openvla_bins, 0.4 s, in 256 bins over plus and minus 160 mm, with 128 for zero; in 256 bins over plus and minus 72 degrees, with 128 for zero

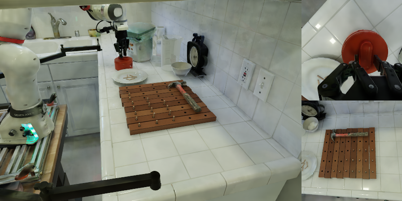R -181 -295 1280, 1 85 52, 46 -47 76, 39. Camera 500, 0 -86 -52

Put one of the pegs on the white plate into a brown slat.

125 149 101 132 112 135 113
